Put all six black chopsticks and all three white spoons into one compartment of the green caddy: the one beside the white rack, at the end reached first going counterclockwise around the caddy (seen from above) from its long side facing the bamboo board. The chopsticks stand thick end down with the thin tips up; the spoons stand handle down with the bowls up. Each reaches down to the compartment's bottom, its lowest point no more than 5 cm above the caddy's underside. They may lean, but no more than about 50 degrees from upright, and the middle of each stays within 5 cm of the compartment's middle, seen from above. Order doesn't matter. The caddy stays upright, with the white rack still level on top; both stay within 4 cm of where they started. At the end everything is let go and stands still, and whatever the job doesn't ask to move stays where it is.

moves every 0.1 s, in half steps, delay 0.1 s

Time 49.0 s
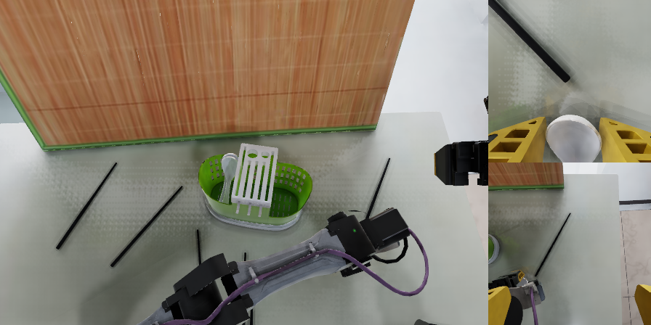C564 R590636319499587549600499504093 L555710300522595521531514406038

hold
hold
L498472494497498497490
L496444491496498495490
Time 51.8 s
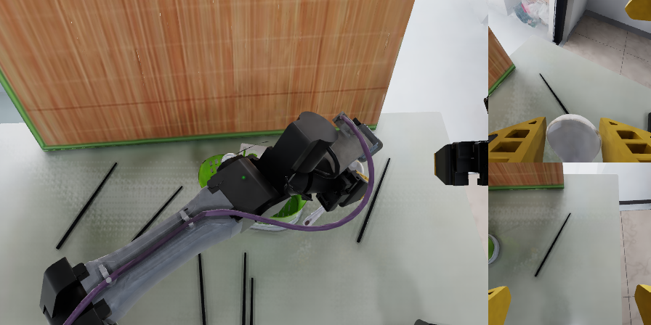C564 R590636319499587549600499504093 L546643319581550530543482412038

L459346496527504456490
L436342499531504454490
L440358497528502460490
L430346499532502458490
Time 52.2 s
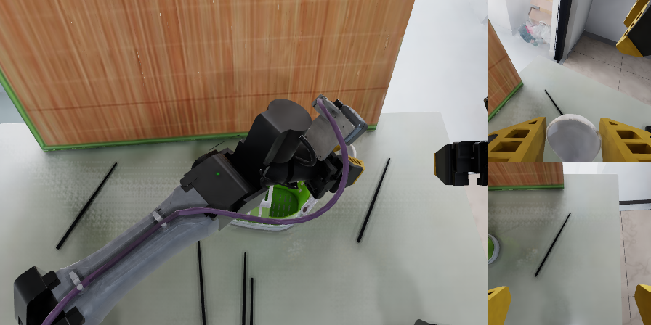C564 R590636319499587549600499504093 L540633322586539534543482412038

L433348491534504457490
L422360490534504462490
L412364492536502463490
L410370488539502464490
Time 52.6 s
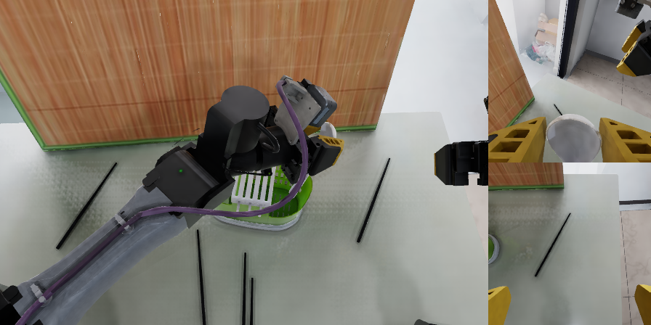C564 R590636319499587549600499504093 L531623325588527538544484411038

L408378483541502468490
L406390479542502471490
L404400480543502473490
L402414479543500478490
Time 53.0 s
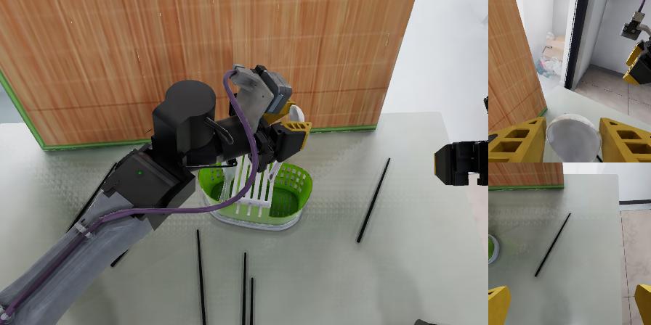C564 R590636319499587549600499504093 L518617328589516543546486412038

L402426479542500482490
L405438475541498485490
L408448474542498486490
L437444468538502488490
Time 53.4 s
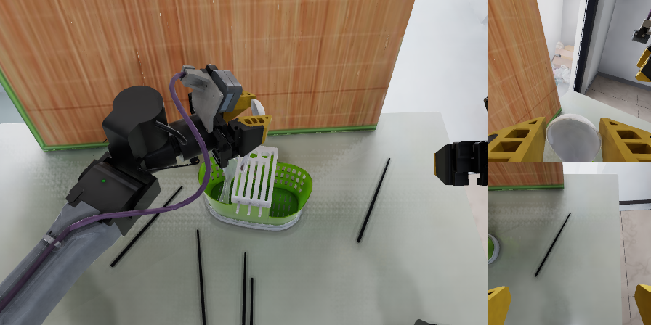C564 R590636319499587549600499504093 L503617331587510549550490414038

L445446467539502490490
L453448466537502491490
L448458465535500491490
L455452467534500492490
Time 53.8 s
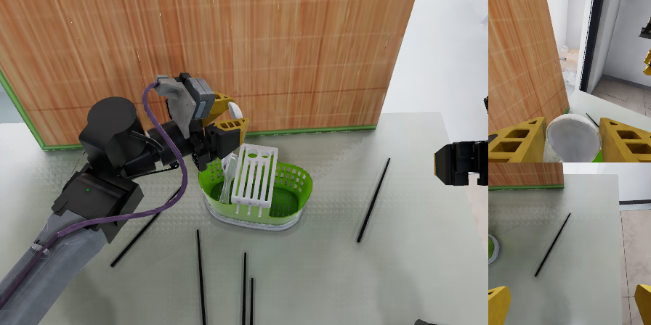C564 R590636319499587549600499504093 L496620332585508552552492415038

L464450465534502492490
L468448466534502492490
L470450465532502493490
L472450464532502493490
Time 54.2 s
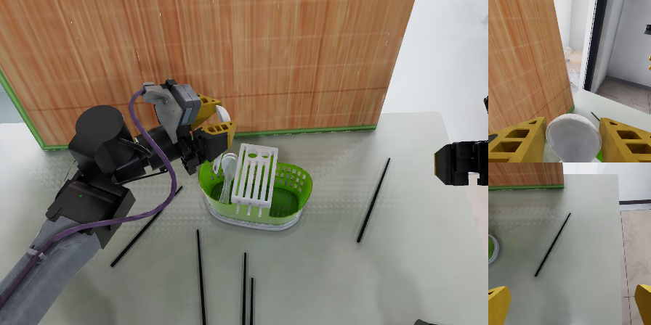C564 R590636319499587549600499504093 L491622332584506553554493416038

L474450465530502494490
L474450465530502494490
L473452468531502496490
L477450466531502496490
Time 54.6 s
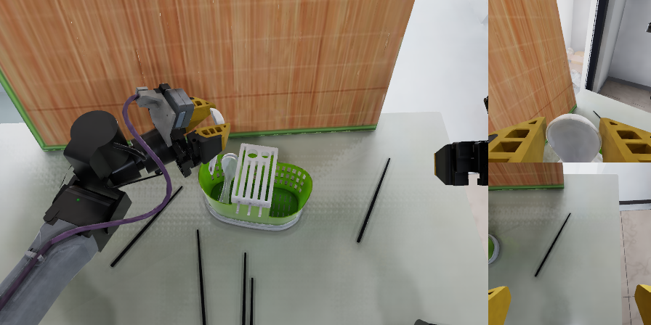C564 R590636319499587549600499504093 L489624332584505554554494416038

L481446467528502495490
L487444464528504495490
L487442464528504495490
L487444464528504495490
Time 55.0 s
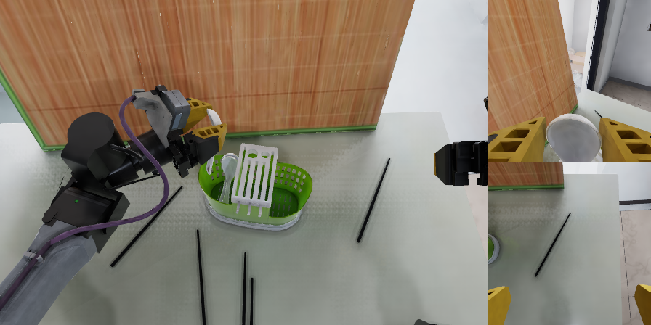C564 R590636319499587549600499504093 L488624332584505555555495416038

L488446466528504495490
L489448470526502495490
L493458479521502498490
L498478490511500500490
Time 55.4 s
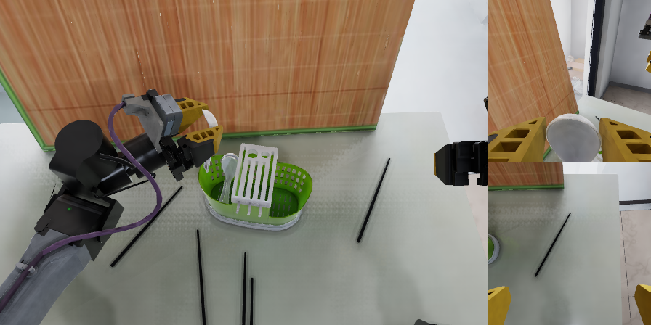C564 R590636319499587549600499504093 L487619329584498554554501416038

hold
L500506504
L500506504
L500506504
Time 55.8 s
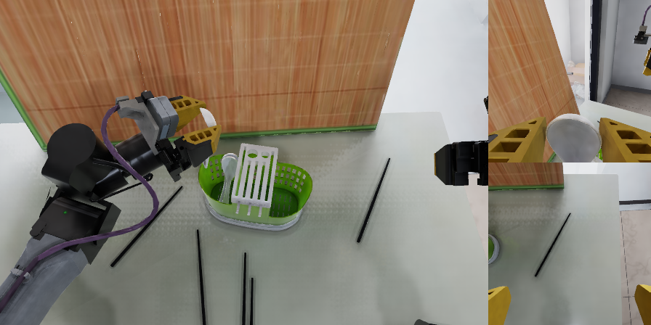C564 R590636319499587549600499504093 L486617328585496553553505415038

L500506504
L500506504
L499506503
L501506502
L501506502
L501506502
L501506502
L501506502
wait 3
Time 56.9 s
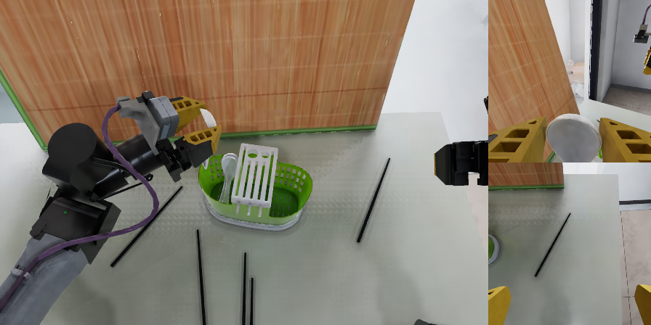C564 R590636319499587549600499504093 L486617328585496553553504415038

hold
L501512502504500498490
L500522500507500497490
L500542500509500496490
L500548500513500495490
L501550502515500494490
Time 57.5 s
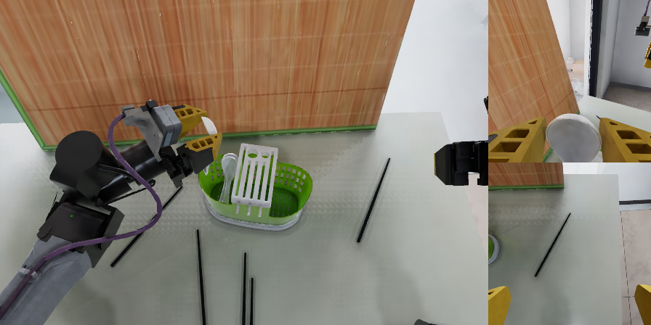C564 R590636319499587549600499504093 L486624327585497553553503415038

L502550504515500494490
L502550504515500494490
L501550502515500494490
L500550500515500494490
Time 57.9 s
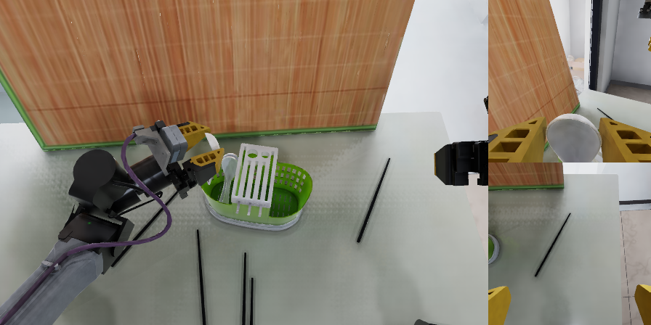C564 R590636319499587549600499504093 L486636328585497553553504415038

L500550500515500494490
L500554500513500495490
L500556500511500495490
L500556500509500496490
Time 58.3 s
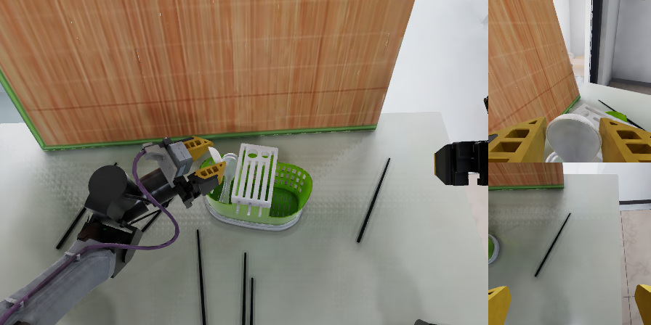C564 R590636319499587549600499504093 L486649328585497553553504415038

L499548498509500496490
L499528498509500496490
L499518498509500496490
L499514498509500496490
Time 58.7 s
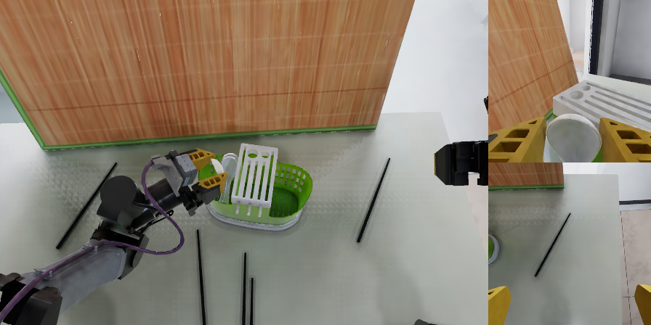C564 R590636319499587549600499504093 L487660328585499553553502415038

L499520498507500497490
L498522496
L498514496506500498490
L498510496506500498490
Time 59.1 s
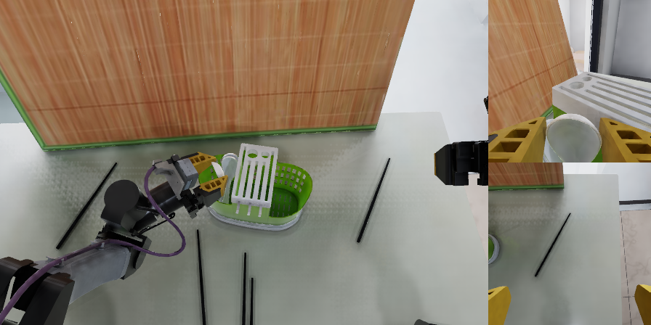C564 R590636319499587549600499504093 L487664328585498553553502415038

L499510498506500498490
L499514498
L498516496
L498508496
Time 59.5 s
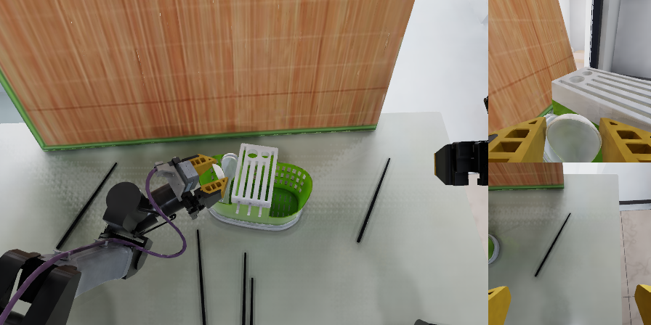C564 R590636319499587549600499504093 L487666328585498553553503415038

hold
hold
hold
hold
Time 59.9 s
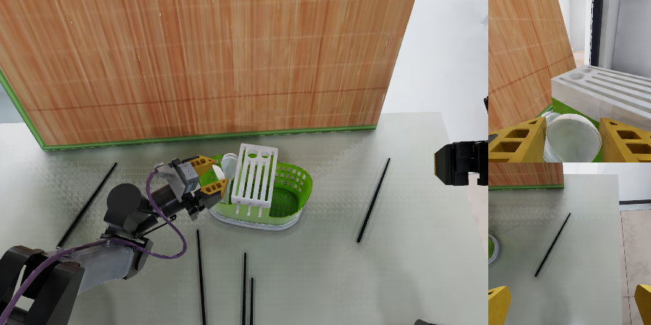C564 R590636319499587549600499504093 L487667328585498553553503415038

hold
hold
hold
hold
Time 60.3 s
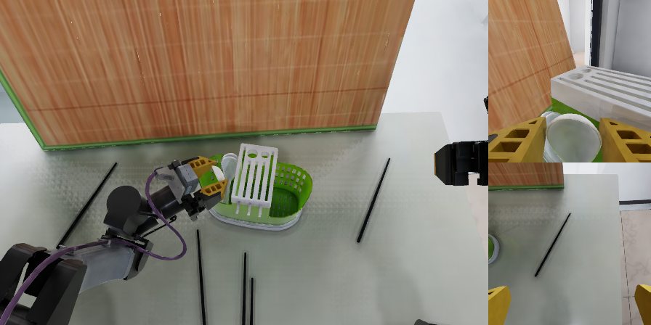C564 R590636319499587549600499504093 L486667328585496553553504415038

hold
hold
hold
L500502500498500501514
L500502500498500501512
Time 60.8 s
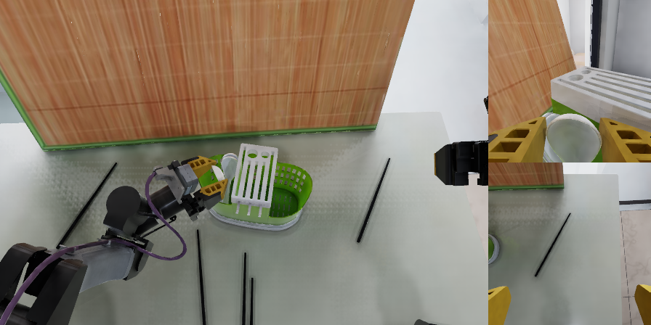C564 R590636319499587549600499504093 L486666328585496553553505415038

L500502500498500501510
hold
hold
hold
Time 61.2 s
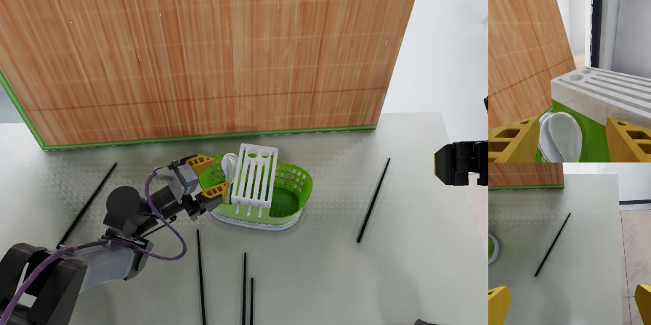C564 R590636319499587549600499504093 L486666328585496553553505415049

L492500491496502502500
L481500482496504502500
L463502479486502504500
L449496478483502505500
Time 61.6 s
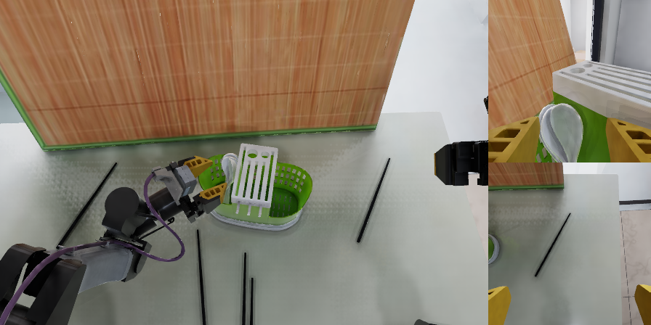C564 R590636319499587549600499504093 L484669327584498554554502416049

L450480506483498507500
L455476532484492509500
L469484555481490512500
L475478569485488515500
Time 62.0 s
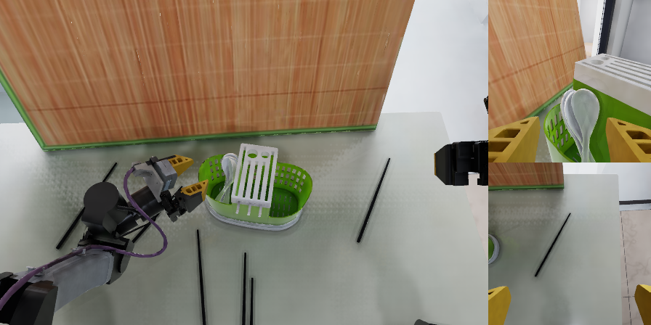C564 R590636319499587549600499504093 L475668330581506559559496419049

L475480574485484521500
L469492574482480525500
L461506573478476531500
L456518571476476536500
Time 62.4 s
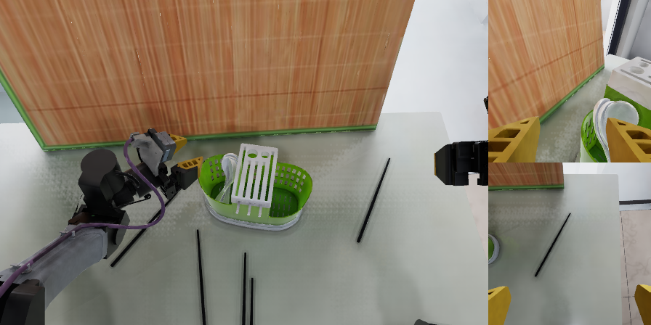C564 R590636319499587549600499504093 L472665341575517563565495424049

L454534561473476540500
L452550551470476541500
L451566532466478543500
L448568520466480543500
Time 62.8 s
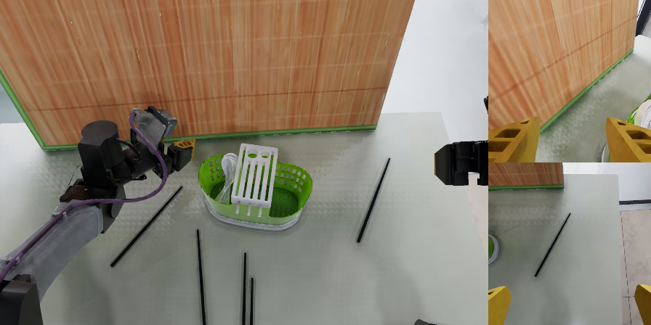C564 R590636319499587549600499504093 L466668350563536569574499433049

L447568507466484543500
L447566499466486543500
L451566486463490542500
L453566476461492541500
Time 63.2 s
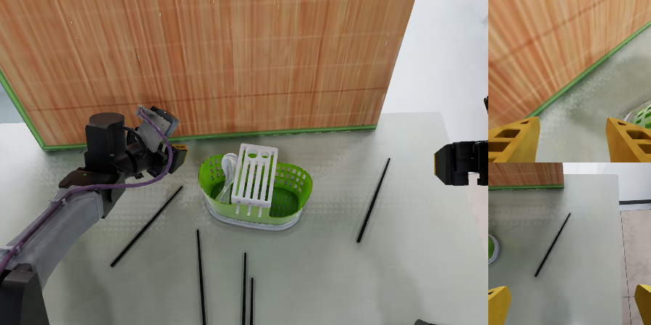C564 R590636319499587549600499504093 L459679351548558565579502439049

L461564469462494538500
L466560462461496536500
L479558455461500532500
L487552453461502530500
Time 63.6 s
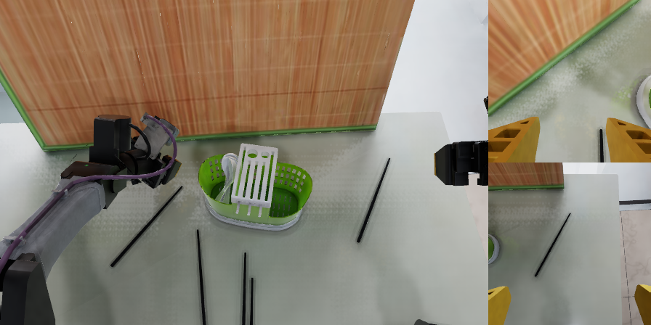C564 R590636319499587549600499504093 L453689346534577554582504443049

L500546450462506527500
L508538453464506524500
L510528457469506520500
L507516471478504514500
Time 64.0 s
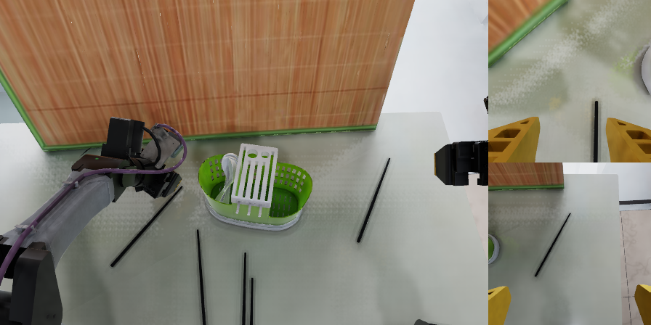C564 R590636319499587549600499504093 L452697340524589539581503441049

L508510477482502510500
L509508481484502509500
L512506482484502509500
L514506481484502509500
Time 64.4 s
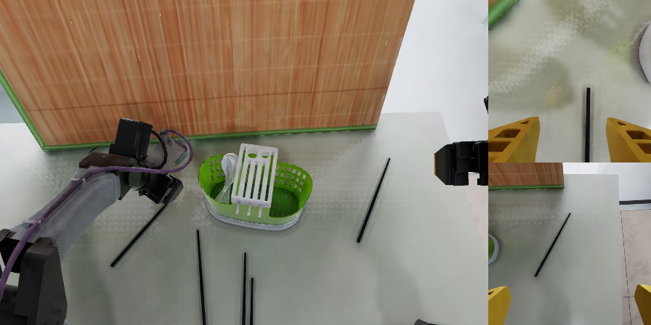C564 R590636319499587549600499504093 L453700336521593531580502440048

L512506482483500507500
L512506482483498507500
L511506485485498506500
L510502487489498505500
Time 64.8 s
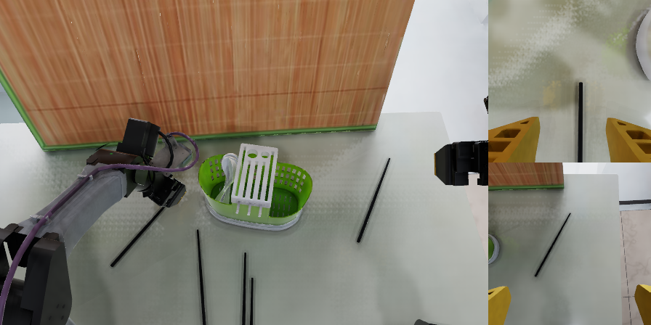C564 R590636319499587549600499504093 L454702334518595526580501440048

L507498491491498504500
L507494495493498503500
L507494497494500502500
L507494497
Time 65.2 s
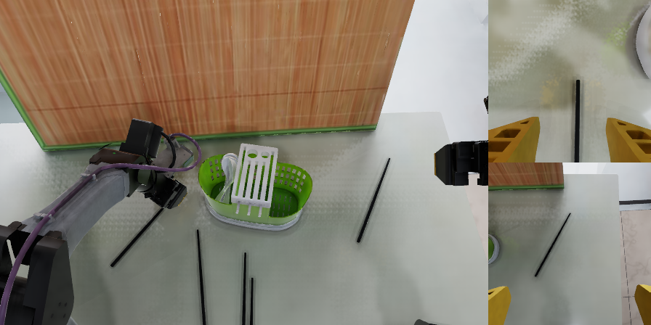C564 R590636319499587549600499504093 L454702333517596524580501441048

L507494497
L506494498
L503498497
hold
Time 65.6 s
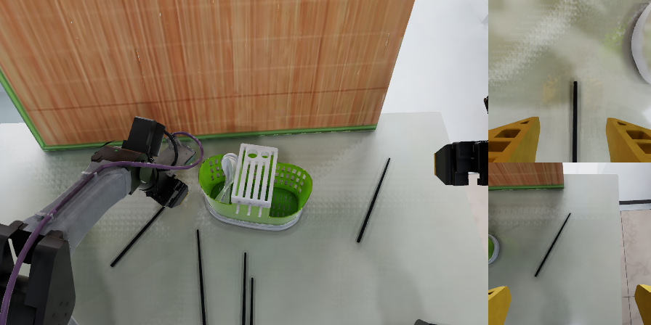C564 R590636319499587549600499504093 L455702333517596523580500440048

hold
hold
hold
hold
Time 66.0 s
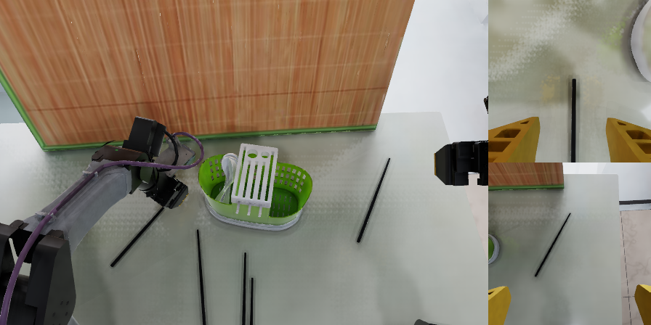C564 R590636319499587549600499504093 L455702333516596522580500440048

L504514505502500499479
L506526508504500498479
L505526507504500498490
L505530507
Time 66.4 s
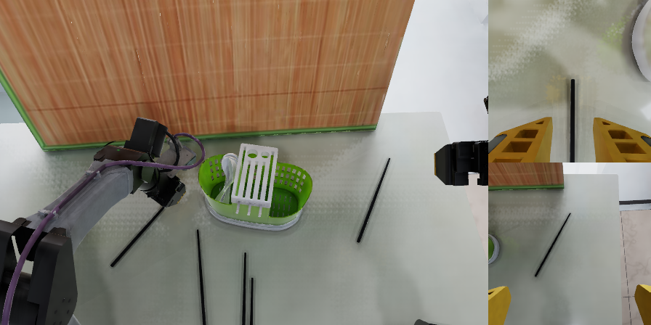C564 R590636319499587549600499504093 L455703333516596521580500440028

L503532503
L501538497502500499500
L500538496
L499530498
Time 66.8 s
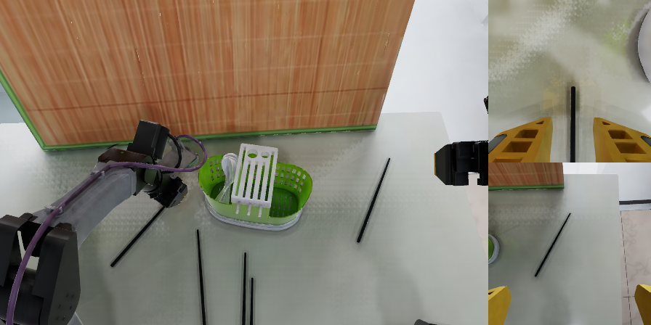C564 R590636319499587549600499504093 L456706333516596522580500440028

L501526497
L501528497500500500500
L500532496
L500532496
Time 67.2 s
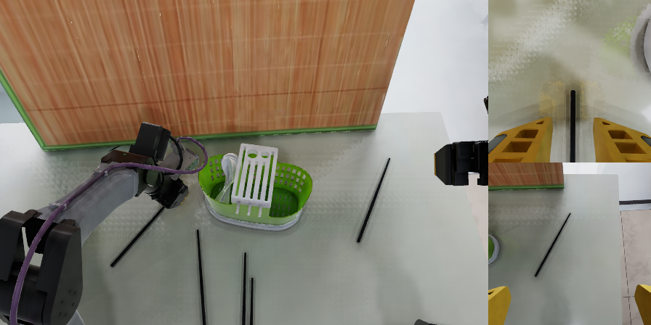C564 R590636319499587549600499504093 L456709334516596521580500440028

L498524496
L498518496
L498516496
L498516494
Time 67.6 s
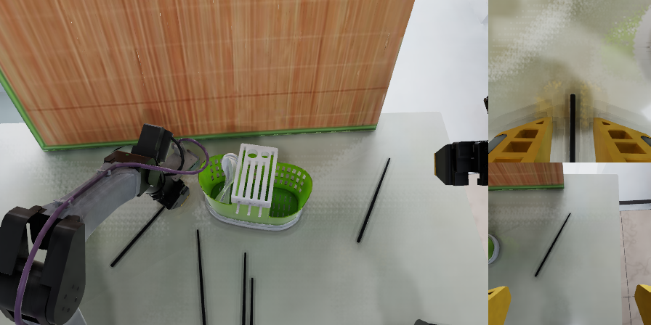C564 R590636319499587549600499504093 L456710334516596521580500440028

L498516494
L498512494
L499506498
hold
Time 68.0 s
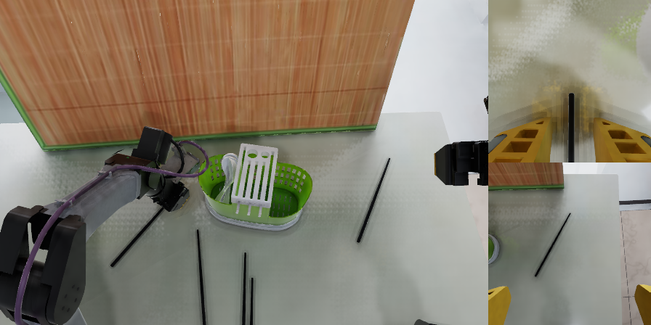C564 R590636319499587549600499504093 L456712333516596521580500440028

L499504498
L498504496
L498504494
L498504494
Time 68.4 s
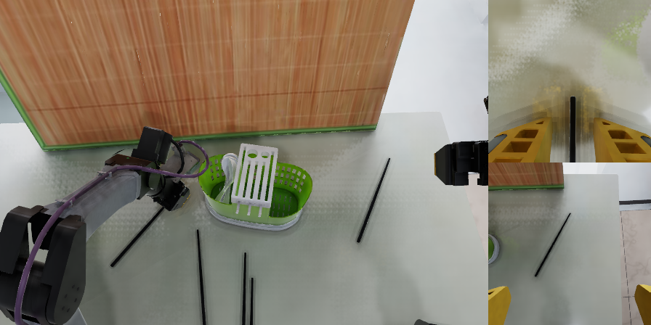C564 R590636319499587549600499504093 L456712334516596522580500440028

L498502494498500501472
L498504494498500501472
L497504493498500501491
L497504493
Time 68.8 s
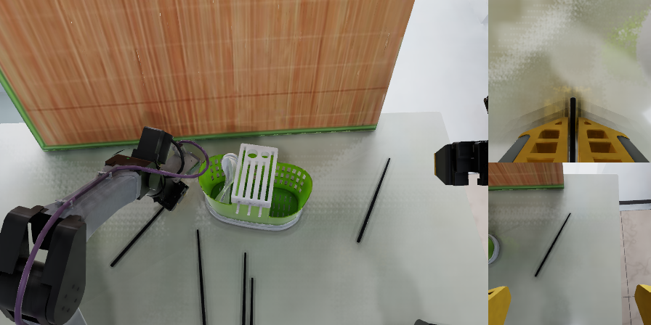C564 R590636319499587549600499504093 L456712334517596523580500440003

L497504493
L497504493
L497504493
L497504493
L497504493
L497504493
L492476491497498499497
L486450487497496499497
L477412501511488489497
L471372519524482481497
L472344536539480475497
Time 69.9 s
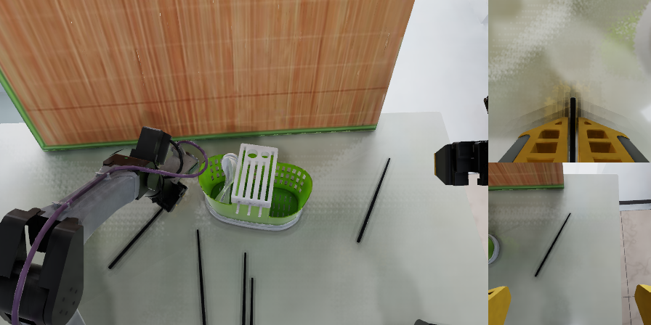C564 R590636319499587549600499504093 L455709333517596523581500442003

L484340539546482470497
L509350531548490469497
L524356531551494467497
L540350533555500466497
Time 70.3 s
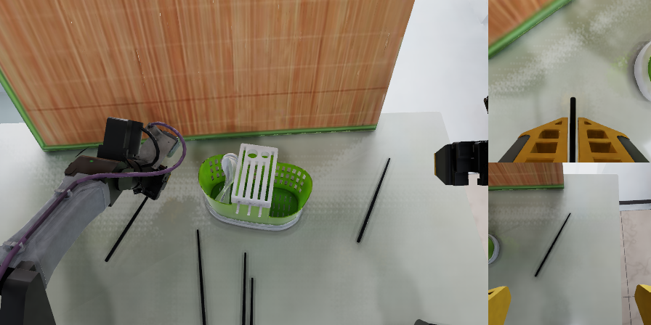C564 R590636319499587549600499504093 L451690337522588543587503450003

L550340535559504466497
L562328532561508465497
L553362523549508473497
L557360517549510473497
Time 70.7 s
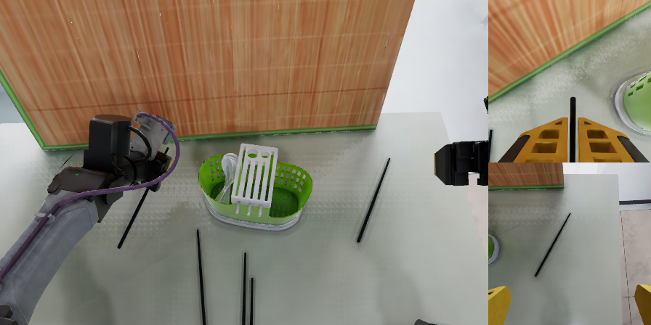C564 R590636319499587549600499504093 L456674341531573561587503452003

L559352510551512472497
L567330504558514469497
L554348503552512474497
L551338498554510473497
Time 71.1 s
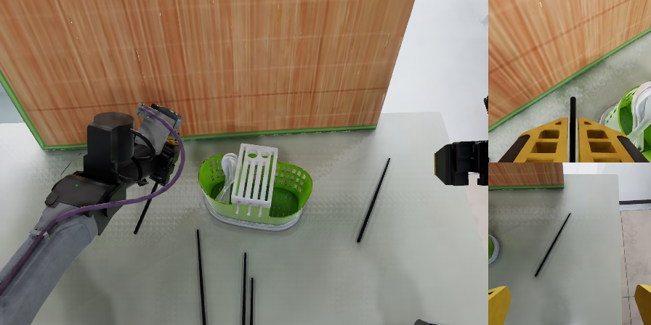C564 R590636319499587549600499504093 L464661342539559571586504449003

L551332493555510470497
L542358491546508474497
L539342485551508472497
L536332478557506469497
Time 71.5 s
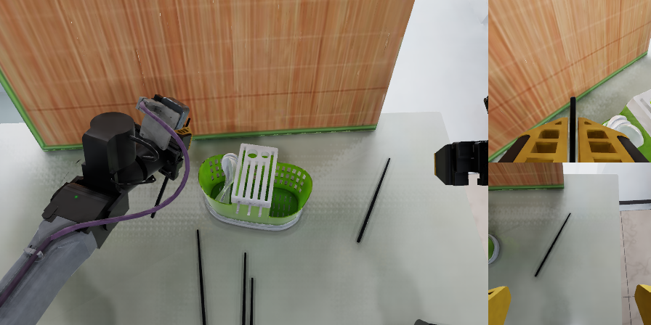C564 R590636319499587549600499504093 L471647342547542577584505446003

L528354479547506473497
L524350475549504473497
L517350473548502471497
L517354469546500470497
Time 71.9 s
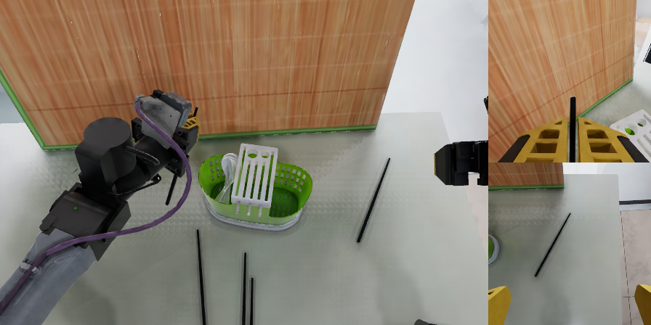C564 R590636319499587549600499504093 L477635340553526581583505444003

L514356466546500470497
L506362467543498469497
L501370467543496469497
L501380467539496468497
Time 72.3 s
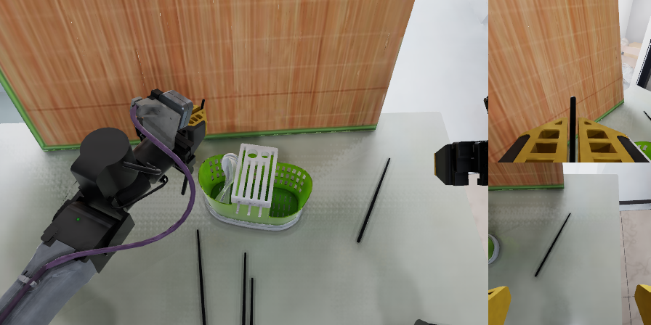C564 R590636319499587549600499504093 L481625337556511582582503443003

L500386465538498466497
L499394461535498465497
L500402459533498466497
L501412461530500468497
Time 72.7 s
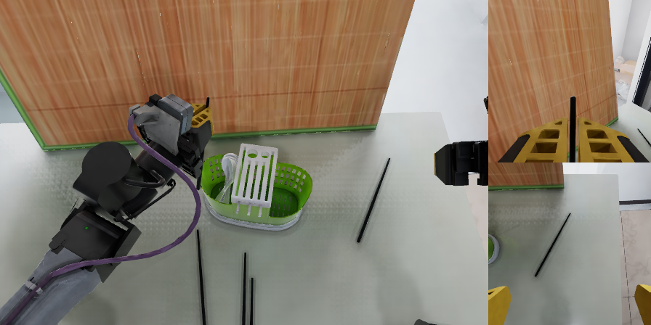C564 R590636319499587549600499504093 L484621334557500582582500443003

L498420464527500471497
L493426468524500475497
L492428471523500477497
L492430471522500480497
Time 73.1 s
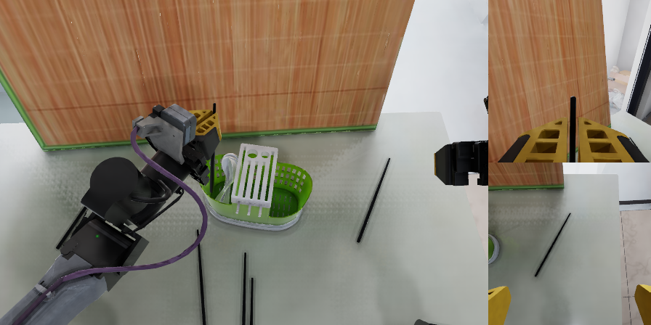C564 R590636319499587549600499504093 L486622332557494582582495442003

L492432471522500480497
L492436471521500482497
L491436473521500482497
L488432477519498483497
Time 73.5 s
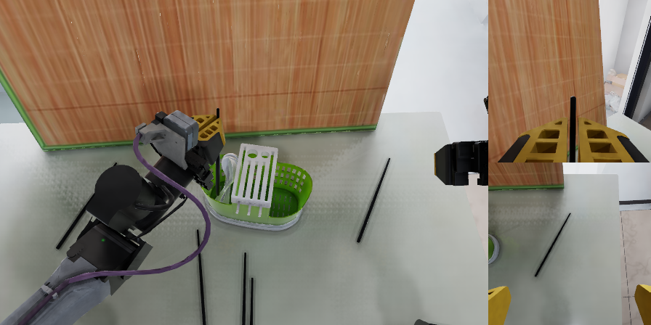C564 R590636319499587549600499504093 L488623330558492581581493442003

L486428478520498485497
L485428480520498485497
L485430480521498487497
L485430480521498487497
